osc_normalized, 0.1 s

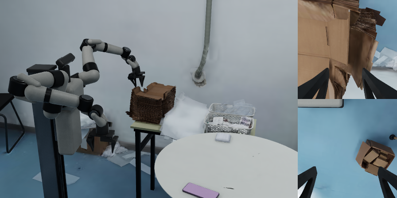R 318 -328 125, -4 3 -100, 100 1 -4, 89. L 345 544 163, 16 -2 -99, -96 24 -16, 46. Base. Camera 707 -1633 865, -12 93 -34, 99 13 0

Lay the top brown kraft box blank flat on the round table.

[0.000, 0.000, 0.000, 0.000, 0.000, 0.000, -0.98, 0.009, 0.000, -0.038, 0.000, 0.000, 0.000, 0.04, 0.000, 0.000, 0.000]
